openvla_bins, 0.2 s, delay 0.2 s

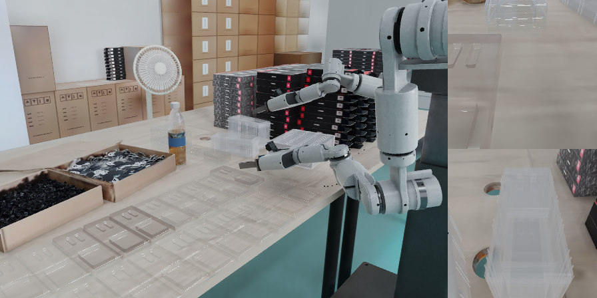R 161 -158 1504, -64 17 75, 72 -21 66, 94. L 97 43 1262, -69 12 71, 68 -22 70, 94. Camera 478, 0 -95 -31

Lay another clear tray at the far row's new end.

128 128 128 128 128 128 254 99 109 145 126 124 121 255
